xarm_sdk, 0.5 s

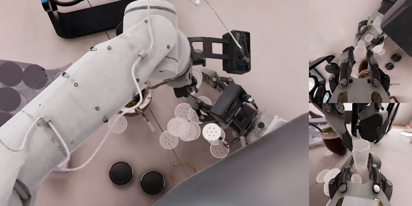R 327 -137 47, 91 41 -7, 41 -91 0, 42. L 326 -135 103, -15 -27 -95, -87 48 0, 34. Camera 197 17 978, 13 -8 -99, -49 -87 0
right.set_servo_cartesian([326.8, -137.0, 46.5, 176.4, -86.2, 27.7])
right.set_gripper_position(295)
left.set_servo_cartesian([326.3, -135.0, 102.5, 179.9, -18.2, -118.9])
left.set_gripper_position(243)

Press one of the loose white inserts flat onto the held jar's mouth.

right.set_servo_cartesian([327.0, -137.2, 46.5, 175.0, -86.2, 29.2])
right.set_gripper_position(185)
left.set_servo_cartesian([325.6, -134.1, 102.3, 179.8, -17.8, -118.9])
left.set_gripper_position(371)
